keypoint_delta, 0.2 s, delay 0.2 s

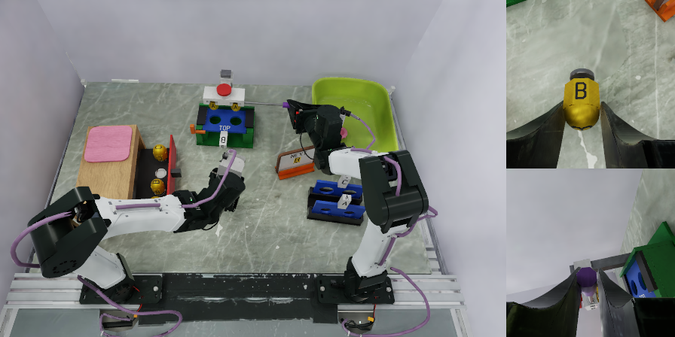R 145 767 679, -20 21 96, -1 98 -22, 16. L -38 859 436, 25 58 78, 94 6 -34, 36. Camera 946, 3 86 51, 100 -4 0

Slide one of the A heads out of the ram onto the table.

R500500500500507498500493501 L507529499476437543542443518
